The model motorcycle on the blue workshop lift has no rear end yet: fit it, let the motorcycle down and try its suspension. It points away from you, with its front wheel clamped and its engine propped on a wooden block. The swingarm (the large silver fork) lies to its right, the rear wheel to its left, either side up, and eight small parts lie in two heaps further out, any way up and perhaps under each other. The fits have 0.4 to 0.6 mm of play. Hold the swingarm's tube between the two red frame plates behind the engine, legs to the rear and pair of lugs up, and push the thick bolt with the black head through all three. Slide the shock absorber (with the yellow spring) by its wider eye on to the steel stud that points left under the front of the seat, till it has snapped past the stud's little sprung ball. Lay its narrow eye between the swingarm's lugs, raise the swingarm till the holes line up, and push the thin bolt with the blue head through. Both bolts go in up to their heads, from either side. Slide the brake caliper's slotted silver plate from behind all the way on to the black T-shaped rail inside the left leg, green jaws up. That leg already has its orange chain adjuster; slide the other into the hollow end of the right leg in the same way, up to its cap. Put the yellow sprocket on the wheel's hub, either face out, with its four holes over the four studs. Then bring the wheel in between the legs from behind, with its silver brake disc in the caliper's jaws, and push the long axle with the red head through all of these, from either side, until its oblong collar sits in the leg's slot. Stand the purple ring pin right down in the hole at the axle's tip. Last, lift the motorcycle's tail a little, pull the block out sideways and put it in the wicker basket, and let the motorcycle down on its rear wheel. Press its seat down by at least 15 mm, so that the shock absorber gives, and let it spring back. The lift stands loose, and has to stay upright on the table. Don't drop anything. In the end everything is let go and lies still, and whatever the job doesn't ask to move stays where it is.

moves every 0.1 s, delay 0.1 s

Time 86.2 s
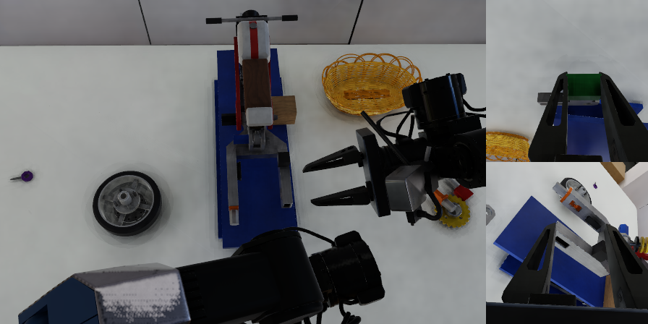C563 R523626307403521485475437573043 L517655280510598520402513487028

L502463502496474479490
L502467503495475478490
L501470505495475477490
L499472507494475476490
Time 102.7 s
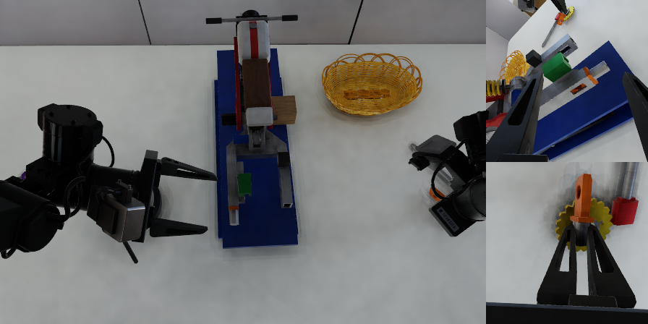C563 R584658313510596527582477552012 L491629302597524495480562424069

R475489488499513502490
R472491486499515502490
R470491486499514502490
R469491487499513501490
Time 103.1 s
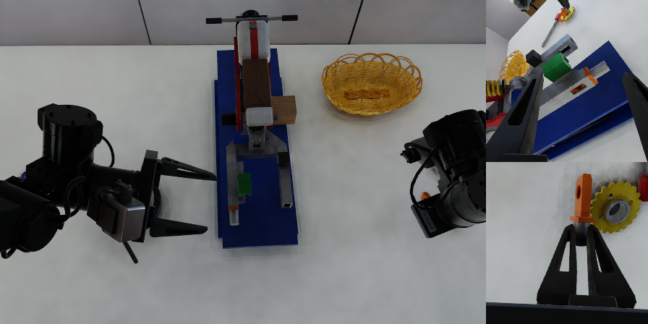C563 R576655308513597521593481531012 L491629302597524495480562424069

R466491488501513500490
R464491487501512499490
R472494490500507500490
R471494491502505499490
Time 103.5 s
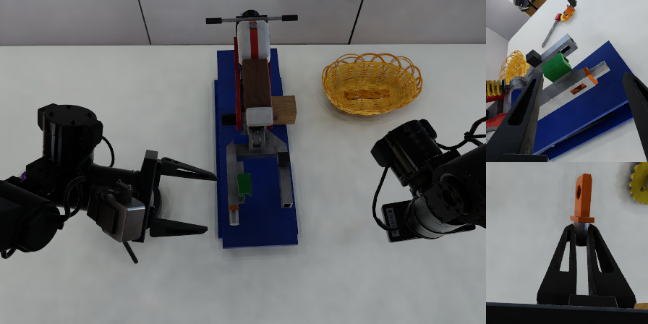C563 R564651302517597519598481511012 L491629302597524495480562424069

R467493489503508498490
R466493490503504499490
R466493491504502498490
R465492491506502497490
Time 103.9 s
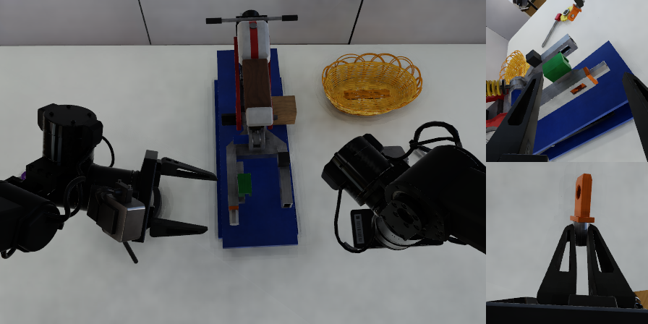C563 R554649298521596520598479499012 L491629302597524495480562424069

R463493491507501497490
R463494491508498497490
R462494492509496497490
R464494493509496498490
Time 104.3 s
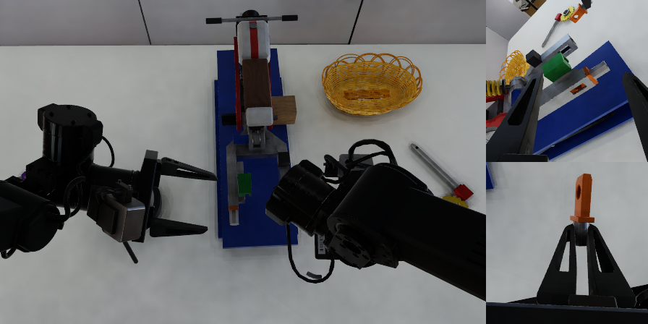C563 R541645295525592530597476493013 L491629302597524495480562424069

R466495494509494499490
R469496496509493499490
R472496496509493499490
R480497497506495499490
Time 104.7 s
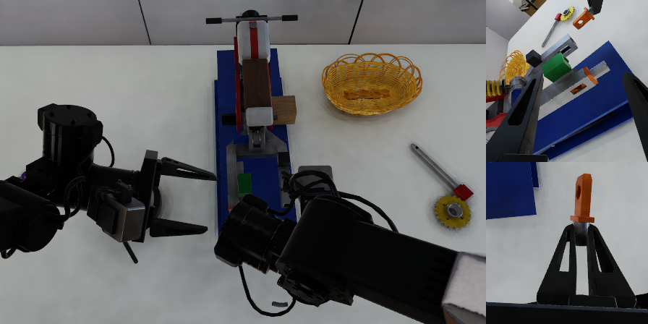C563 R530643294525587543597475496013 L491629302597524495480562424069

R484498498504496500490
R485498500505496500490
R486498500505496500490
R487498499504496501490
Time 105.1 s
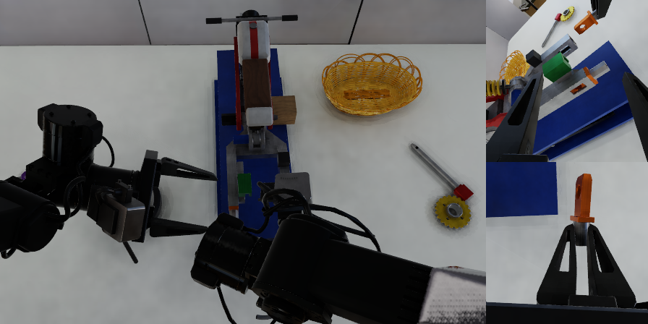C563 R524642294523583550596473499013 L491629302597524495480562424069

R489498499503497501490
R489497500503497501490
R489498500503497500490
R489498499504497500490
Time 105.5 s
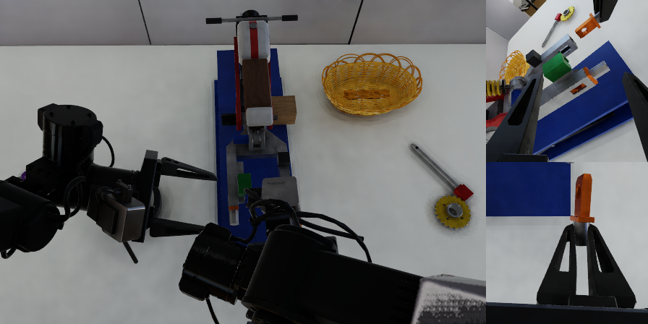C563 R521641294521581554596474502013 L491629302597524495480562424069

R492499499502498500490
R495499499
R498499500
hold
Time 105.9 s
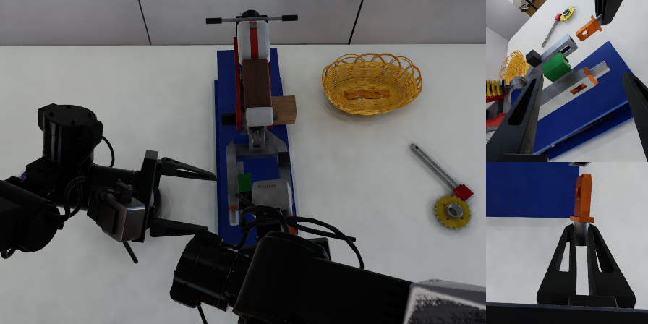C563 R519641294520580557596473503013 L491629302597524495480562424069

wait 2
R499499501
R499499503
R498498503
R498498503
R499499503
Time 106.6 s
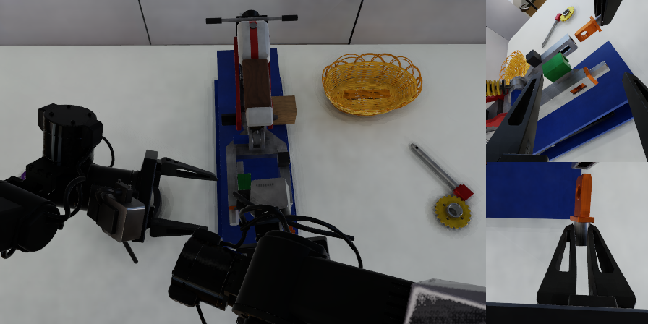C563 R518640294519580557596474503013 L491629302597524495480562424069

hold
hold
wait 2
R500500501499501499490
R500500502
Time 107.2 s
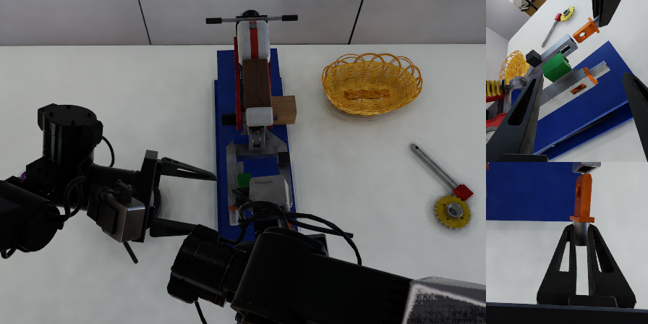C563 R518640294520580557596474503013 L491629302597524495480562424069

R500500504
R500500504
R500500503
R500500503
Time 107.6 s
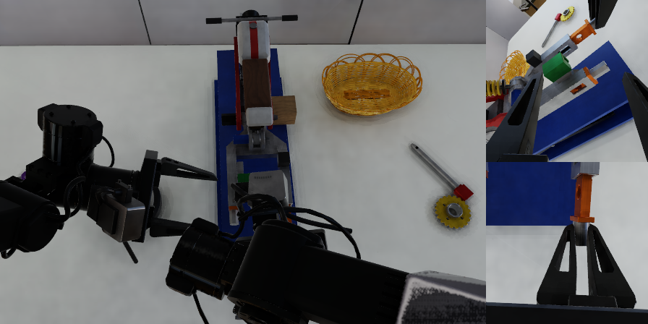C563 R518639296521580557596473503012 L491629302597524495480562424069

R500500503
R499500503
R500500502
hold
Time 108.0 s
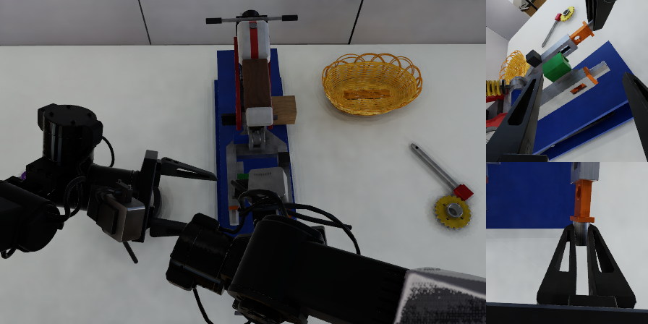C563 R518639297521580556596473503013 L491629302597524495480562424069

hold
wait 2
R500500504
R500500507
R500500509
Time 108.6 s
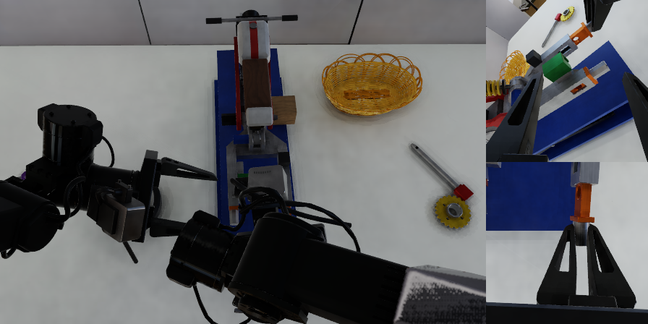C563 R518639298521580556596473503013 L491629302597524495480562424069

R499499509
R499500508
R499500508
R499500505
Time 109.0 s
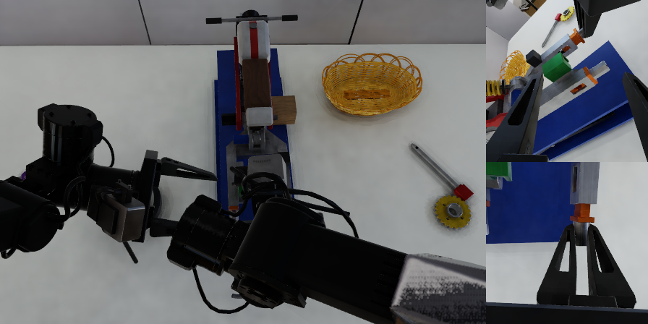C563 R518639301521580556596473503013 L491629302597524495480562424069

R500500505
R500500505
R500500505
R500500505
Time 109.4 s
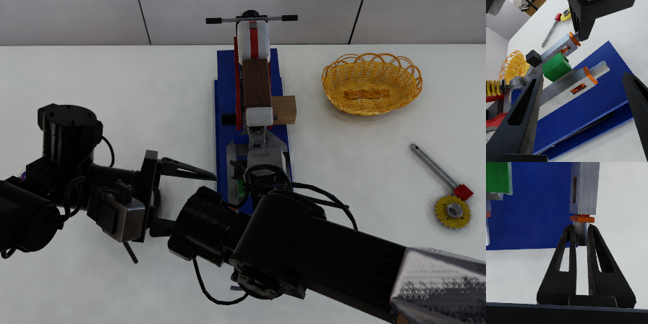C563 R518639303521580556596473503013 L491629302597524495480562424069

R500500503
R500500502
R500501502
R500501502
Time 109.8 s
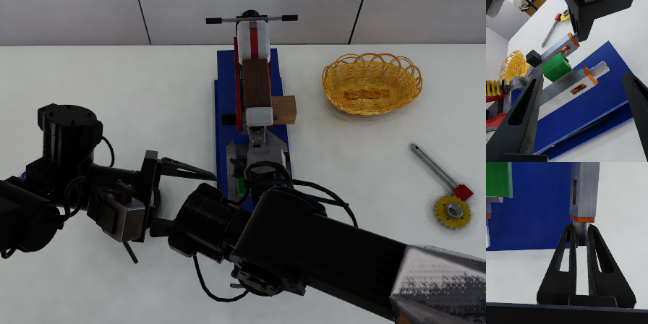C563 R518639303521580556596473503013 L491629302597524495480562424069

R500500502
R500500502
R500501502
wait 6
L494495505497495502460
L487490510493490504460
L472485520487482507472
L461485526483476510492
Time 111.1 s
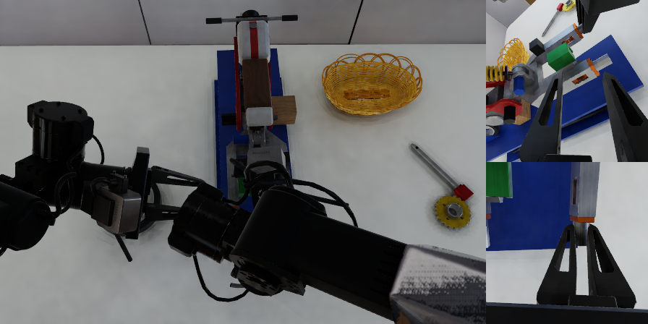C563 R518639303521581556596473503013 L488627304596529502485555418032

L454496528481473511500
L453506526480472510500
L450522523478471510500
L449531521478472509500
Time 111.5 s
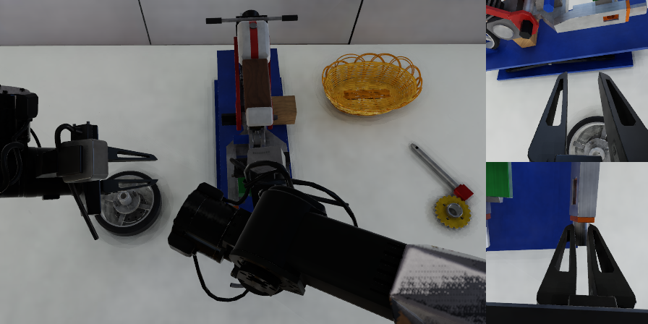C563 R518639303521581555596473503013 L470628314585546525512529405028

L451539517479474508500
L454547514480475507500
L464546508484480505500
L472541505488485504500
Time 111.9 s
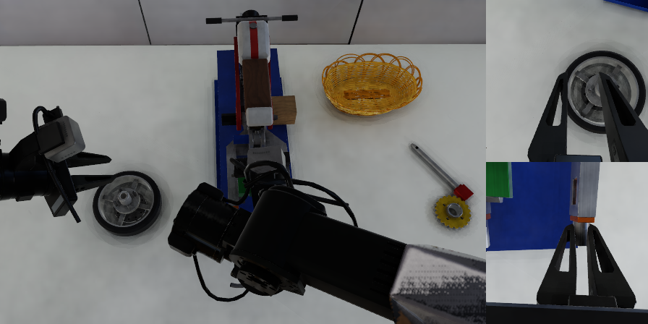C563 R518639303521581555596473503013 L452643321568563538543507410028

L483528503492491502500
L489519502495494501500
L495509501498497501500
L498503500
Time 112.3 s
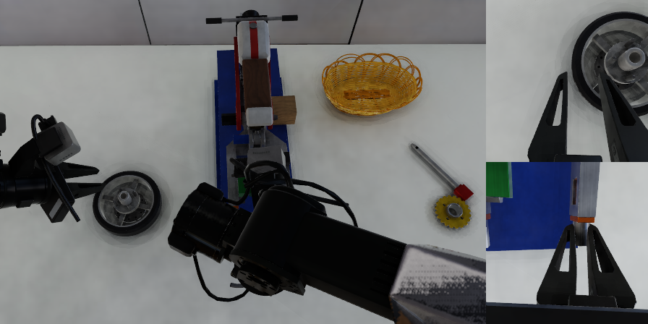C563 R518639303521581555596473503013 L446653322561569539554500416028

hold
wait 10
L500503500500494500500
L500505499499488500500
L502507496500487501500
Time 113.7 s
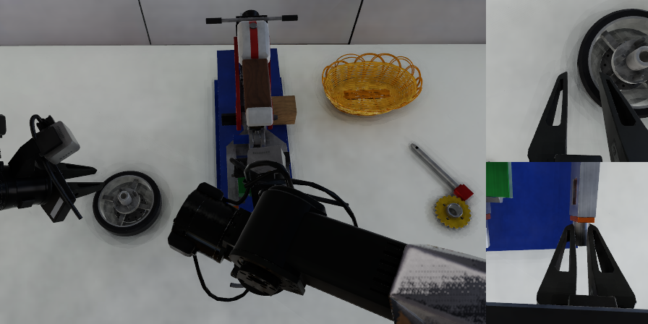C563 R518639303521581555596473503012 L445654322557570542560499420028

L503507497500487501500
L506508499500492500500
L507508501
L505507502
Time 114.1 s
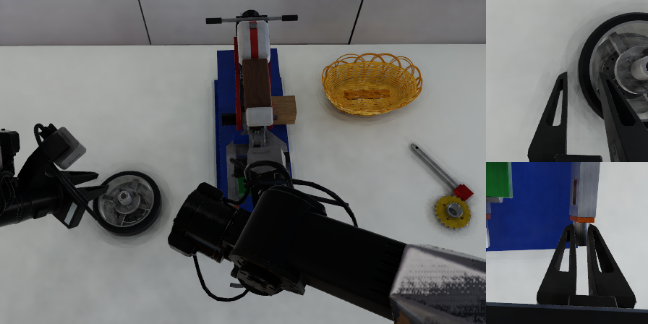C563 R518639303521581555596473503012 L446656322550570551572499430028

L504508502
L504507503
L505507503
L504506503
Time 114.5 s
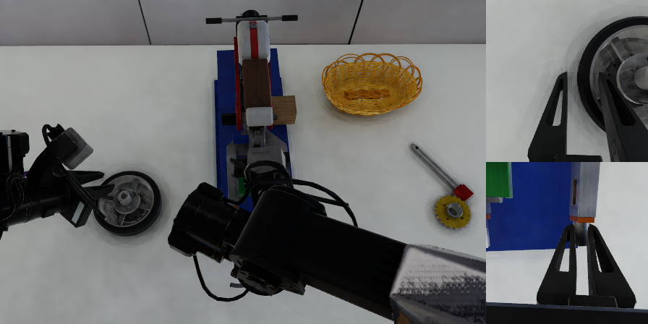C563 R518639303521581555596473503012 L447659324550570551572499430028

L503504501
L501502500
hold
hold
